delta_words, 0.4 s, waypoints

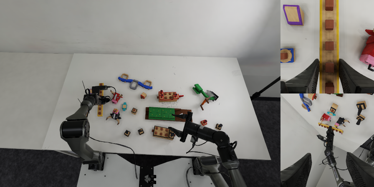R 157 737 244, -76 44 48, -27 47 -84, 59. L -282 944 463, -4 92 39, 100 0 8, 31. Camera 996, -1 88 48, 100 1 0

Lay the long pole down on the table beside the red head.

R right 0 tipaway 0 open 1 L left 5 down 19 near 1 tipleft 1 close 31
